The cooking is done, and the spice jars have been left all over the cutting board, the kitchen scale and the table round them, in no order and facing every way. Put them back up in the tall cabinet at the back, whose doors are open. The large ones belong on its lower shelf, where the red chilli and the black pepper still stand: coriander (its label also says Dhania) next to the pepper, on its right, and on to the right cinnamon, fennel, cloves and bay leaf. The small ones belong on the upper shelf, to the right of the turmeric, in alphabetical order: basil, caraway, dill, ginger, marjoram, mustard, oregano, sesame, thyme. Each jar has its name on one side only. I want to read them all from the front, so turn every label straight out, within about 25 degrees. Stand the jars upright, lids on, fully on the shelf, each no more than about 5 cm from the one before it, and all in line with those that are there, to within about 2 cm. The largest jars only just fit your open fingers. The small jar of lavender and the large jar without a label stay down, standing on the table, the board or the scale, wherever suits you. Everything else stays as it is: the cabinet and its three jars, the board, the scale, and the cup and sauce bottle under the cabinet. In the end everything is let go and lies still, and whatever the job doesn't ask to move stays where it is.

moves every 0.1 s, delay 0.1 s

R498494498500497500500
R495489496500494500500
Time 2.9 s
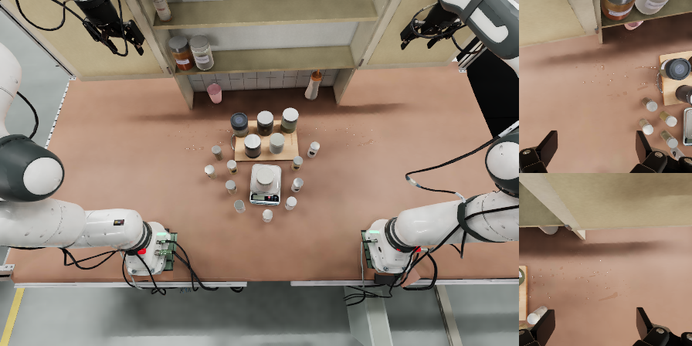C569 R635644418500599514600500501085e638594290 L397633404503600502599497484085e378594290

R484479488500482500500
R472470480500471500500
R453474468500455501500
R438482459499444502500
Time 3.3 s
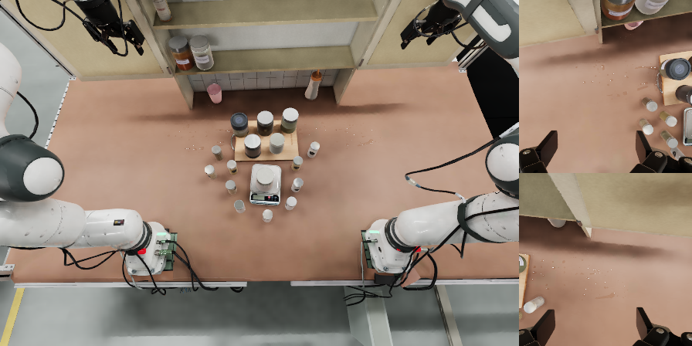C569 R632640416499599514598498520085e637594289 L397633404503600502599497484085e378594290

R430500453499437502500
R427516449499435501500
R428532448499436501500
R430540448499438501500
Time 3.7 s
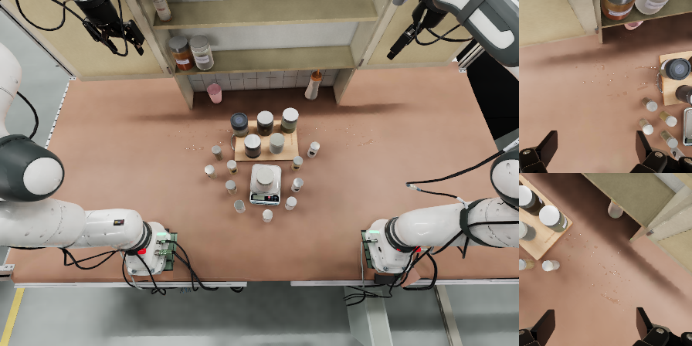C569 R611639406491599510566499575085e636593284 L397633404503600502599497484085e378594290

R432545451500441503500
R434548453500444504500
R438548455501448507500
R440547456500451510500
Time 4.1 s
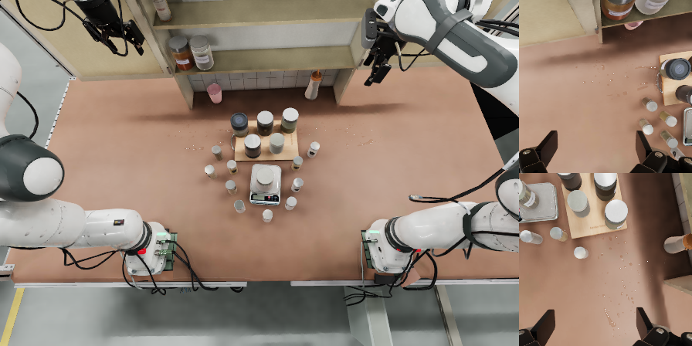C569 R590653393487599500509501600085e635593279 L397633404503600502599497484085e378594290

R443547458499455513500
R444547459497457515500
R444548460494459517500
R441551462492460518500
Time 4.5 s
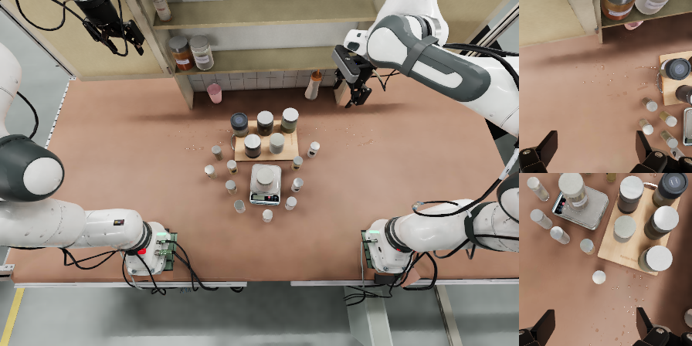C569 R572668381478597489461502592085e634593279 L397633404503600502599497484085e378594290

R439554465488463519500
R437556467485464519500
R436557468482468519500
R436556468479470518500
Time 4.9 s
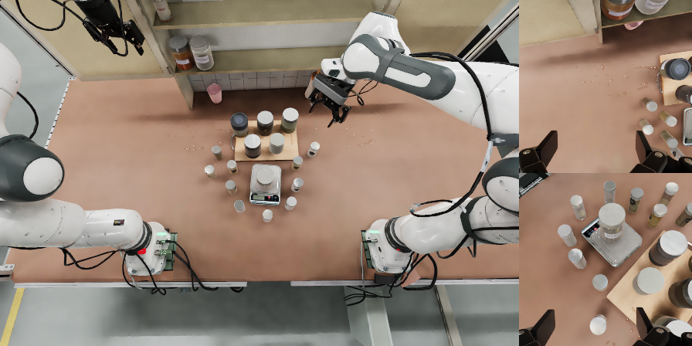C569 R555685370469589467429501570085e629595288 L397633404503600502599497484085e378594290

R434553470477478518500
R433551472475485518500
R433550473473492518500
R434549473471496518500
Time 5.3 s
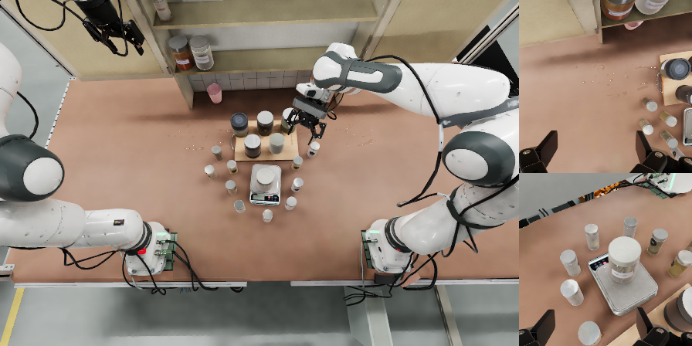C569 R537703359465574442415501552085e620602306 L397633404503600502599497484085e378594290

R440544476472498518500
R446538480473499517500
R458524487478500514500
R469511493483500512500
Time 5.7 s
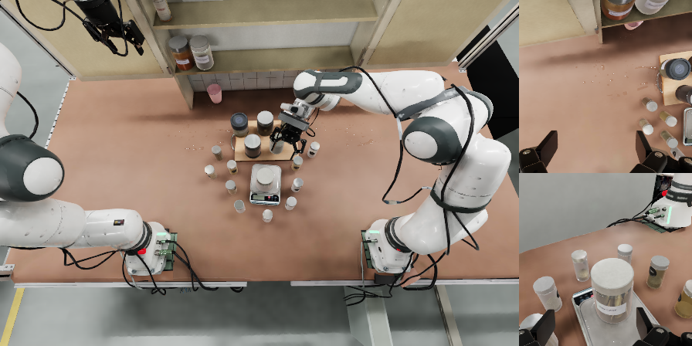C569 R521720350458550425413502550085e611616323 L397633404503600502599497484085e378594290

R480498500489500509500
R488489503493501507500
R492485504496501505500
R494484503497501504500
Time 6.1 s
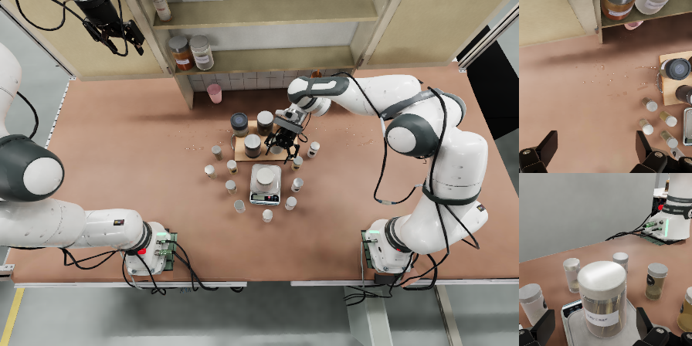C569 R516725349455540420413502550085e608625330 L397633404503600502599497484085e378594290

R494486501497501504500
R495488500497501503500
R497491500498501503500
R498495500
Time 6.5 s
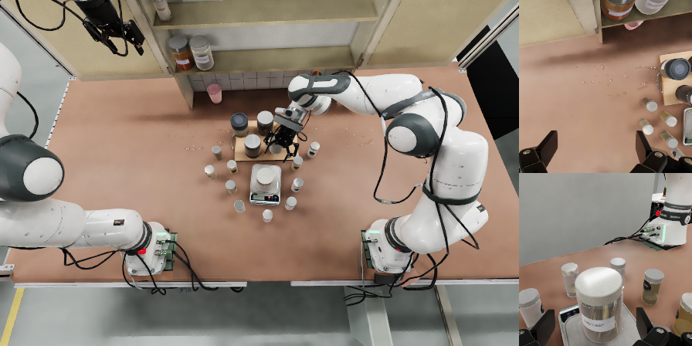C569 R515722349454538420413501550085e609625330 L397633404503600502599497484085e378594290

R499498500
hold
hold
hold
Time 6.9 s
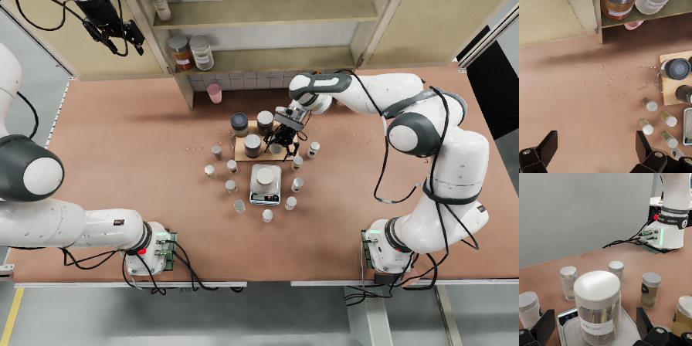C569 R514721349453536420414500550085e609625331 L397633404503600502599497484085e378594290

hold
R497509493
R493517487
R485525472
R478531460
R476529456
R479524457
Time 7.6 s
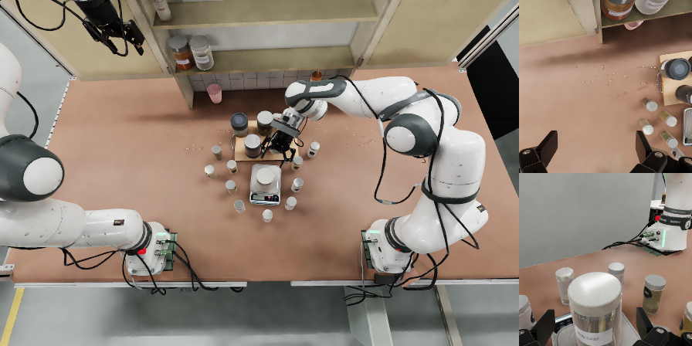C569 R511725344453535419414500550085e608626331 L397633404503600502599497484085e378594290

R484517466502500498500
R489512474502501498500
R494509482502501498500
R496507487503501499500
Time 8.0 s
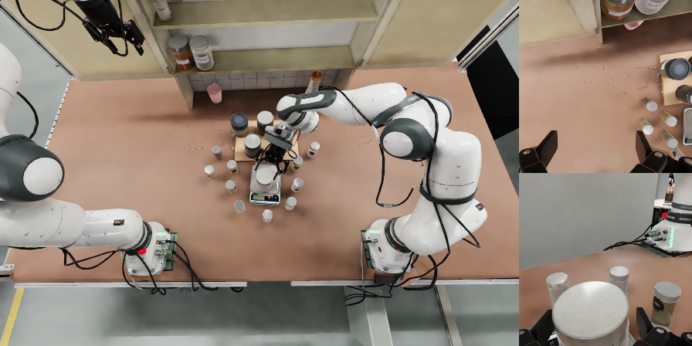C569 R504730332454534418413500549085e604627329 L397633404503600502599497484085e378594290

R499506492503501499500
R501505495503501499500
R502505497503501498470
R502505497503501498470
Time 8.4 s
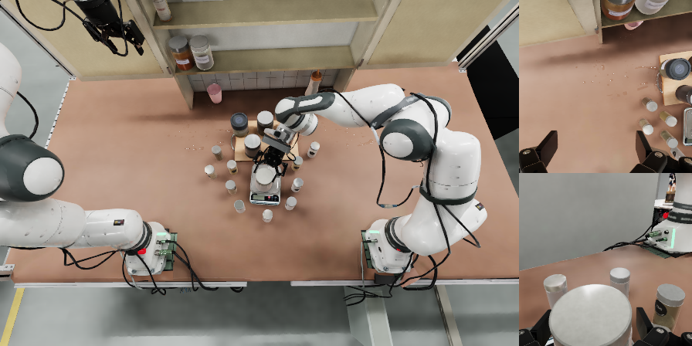C569 R503731330454534418413500549084e603626329 L397633404503600502599497484085e378594290

R502504497503501498471
R502504497502501498476
R504493497502501498476
R506481497502501499476
